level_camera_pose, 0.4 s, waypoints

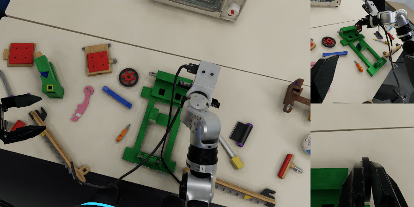R 124 754 263, 21 69 69, 95 1 -30, 8. L -241 592 138, 93 25 27, 36 -46 -81, 82. Camera 808, 0 97 26, 100 0 0
R531689316521569569595501470008 L440648285593525527536454419082

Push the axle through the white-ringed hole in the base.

R527688317519569570596503471000
